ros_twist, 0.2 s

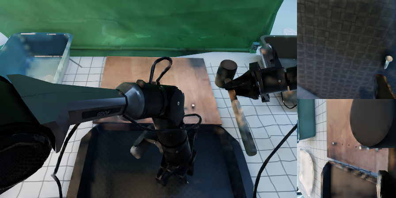R 415 -202 124, 29 78 -55, -1 -57 -82, 19. L 206 -53 42, -22 -29 -93, 81 -59 0, 16. Camera 0 47 531, 67 -3 -74, -1 -100 3

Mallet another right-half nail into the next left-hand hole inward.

right_twist: {linear: {x: 0.000, y: 0.000, z: 0.000}, angular: {x: 0.00, y: 0.00, z: 0.00}}
right_gripper: {position: 0.000}
left_twist: {linear: {x: 0.000, y: 0.010, z: -0.056}, angular: {x: 0.03, y: 0.04, z: -0.03}}
left_gripper: {position: 0.015}
